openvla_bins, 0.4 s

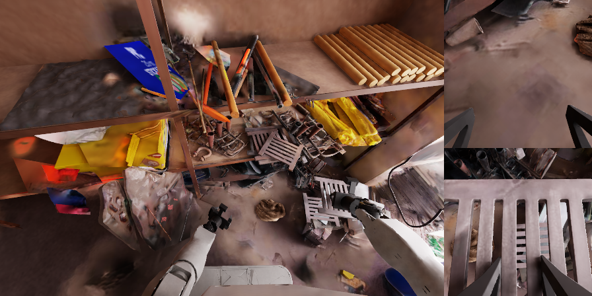R 524 224 822, 9 -2 100, 98 16 -9, 36. L 12 385 1064, 43 -15 89, 83 46 -32, 89. Base. Camera 1212, 1 -57 -82

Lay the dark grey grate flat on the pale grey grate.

140 146 156 129 126 122 0 128 128 128 128 128 128 253 128 128 128
